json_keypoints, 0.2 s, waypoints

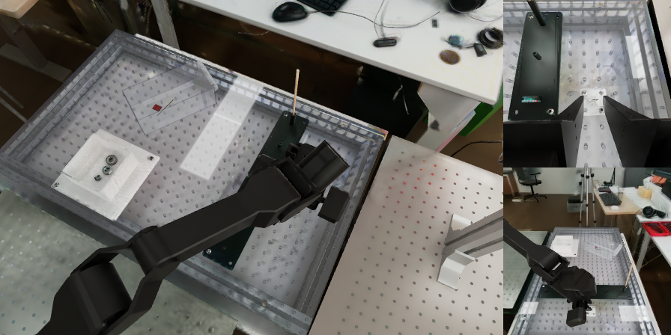R 607 -113 35, 55 12 -83, 21 -98 0, 23. Camera 320 -219 685, 34 29 -89, 64 -77 0
{"arm": {"points": [541.7, -127.4, 133.9, 602.8, -91.5, 34.7, 612.0, -133.6, 34.5]}}

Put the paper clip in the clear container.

{"arm": {"points": [542.6, -127.1, 130.9, 604.0, -91.3, 31.8, 613.2, -133.6, 31.7]}}
